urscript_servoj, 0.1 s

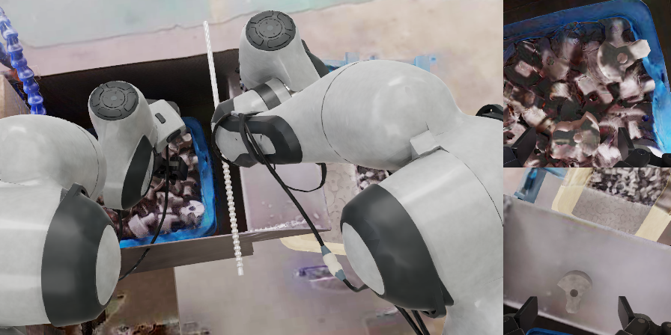R joints 19 20 0 -130 -2 152 93, 517 -81 759, 3 -2 -100, -96 -29 -3, 89. L joints -7 21 -4 -142 6 162 -3, 459 152 699, 0 0 -100, -25 -97 0, 90. Camera 58 13 1855, 32 -5 -95, -14 -99 0
servoj([0.3308, 0.3522, -0.0070, -2.2734, -0.0269, 2.6560, 1.6183]) # right
rq_move(1) # right
servoj([-0.1274, 0.3749, -0.0673, -2.4721, 0.1072, 2.8351, -0.0501]) # left
rq_move(0) # left

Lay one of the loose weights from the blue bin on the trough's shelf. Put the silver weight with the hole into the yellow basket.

servoj([0.3427, 0.3937, -0.0067, -2.2237, 0.0216, 2.6227, 1.7054]) # right
